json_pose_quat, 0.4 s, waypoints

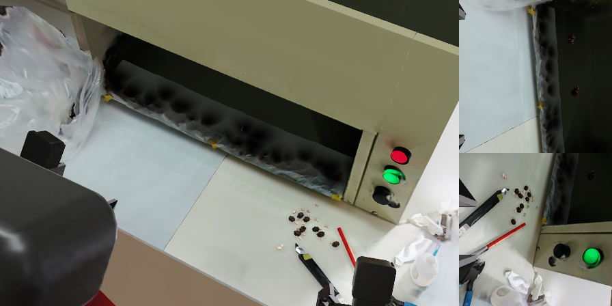R 376 -212 86, 71 24 -66, 31 -95 -2, 53. L 352 229 91, 79 -11 -60, -14 -99 0, 107. Camera 6 -209 956, 49 26 -83, 47 -88 0
{"right": {"position": [0.376, -0.212, 0.086], "rotation": [0.072, -0.901, -0.140, -0.405], "gripper": 0.053}, "left": {"position": [0.352, 0.229, 0.091], "rotation": [0.031, 0.892, -0.064, 0.447], "gripper": 0.107}}

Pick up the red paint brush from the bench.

{"right": {"position": [0.440, -0.214, 0.053], "rotation": [0.104, -0.889, -0.323, -0.306], "gripper": 0.032}}
